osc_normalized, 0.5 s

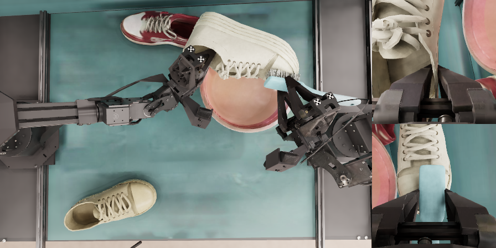R 102 -219 277, 87 44 -23, 32 -13 94, 31. L 190 -74 208, 64 -73 -24, -26 9 -96, 3. Camera 4 -9 854, 3 0 -100, 0 -100 0

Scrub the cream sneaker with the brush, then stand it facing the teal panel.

[-0.042, 0.018, -0.315, -0.064, -0.318, -0.015, 1.00, 0.004, 0.008, -0.007, 0.000, 0.000, 0.000, 1.00]
